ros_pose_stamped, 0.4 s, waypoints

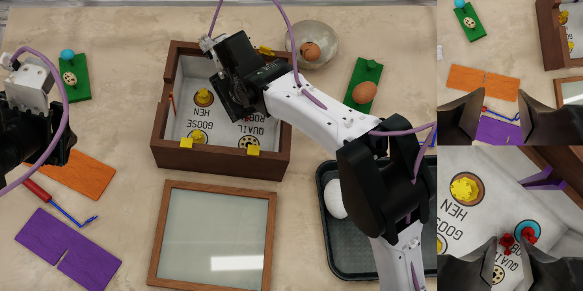R 444 -47 40, 48 17 -86, 51 -85 11, 34. L 309 272 202, 74 -19 -64, -26 -97 -1, 48. Camera 0 2 855, 40 0 -92, -1 -100 0
right_pose: {position: {x: 0.4444, y: -0.0470, z: 0.0396}, orientation: {x: -0.926, y: -0.270, z: -0.262, w: 0.015}}
right_gripper: {position: 0.0338}
left_pose: {position: {x: 0.3090, y: 0.2719, z: 0.2021}, orientation: {x: 0.898, y: -0.119, z: 0.420, w: 0.052}}
left_gripper: {position: 0.0478}

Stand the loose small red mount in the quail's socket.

right_pose: {position: {x: 0.4436, y: -0.0487, z: 0.0360}, orientation: {x: -0.927, y: -0.273, z: -0.256, w: 0.019}}
right_gripper: {position: 0.0344}
left_gripper: {position: 0.0475}
